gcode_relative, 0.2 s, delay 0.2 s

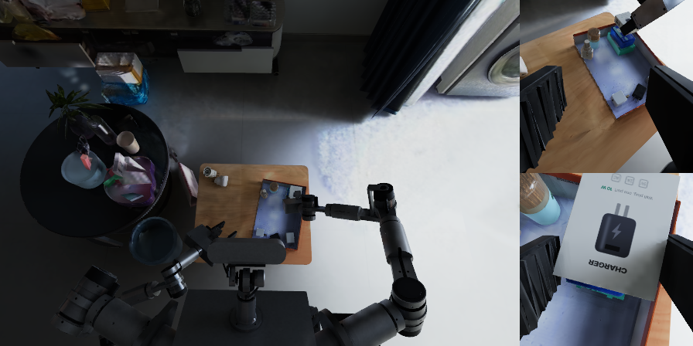R 471 -201 106, 50 6 -87, 11 -99 -1, 62. L 276 92 318, 55 -53 -64, -61 -78 12, 53. Camera 63 -20 1529, 35 -1 -94, 2 -100 1

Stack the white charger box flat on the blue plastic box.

T1 G91 G1 X-0.3 Y5.6 Z-6.2 A1.0 B-1.0 C0.0 S21.2
